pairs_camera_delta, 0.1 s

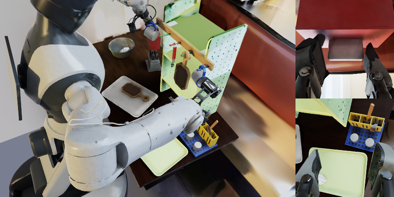R 204 44 909, 39 -3 92, 68 68 -27, 65. L 35 -424 1389, 47 48 74, -21 -75 62, 47. Camera 1077, 0 -65 -76

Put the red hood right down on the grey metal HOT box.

R: position x=+3 y=+15 z=+7 rotation rx=+1.0 ry=+1.5 rz=-0.5 grip=+1 | L: position x=+1 y=+4 z=-2 rotation rx=-0.2 ry=+0.2 rz=+0.4 grip=-44
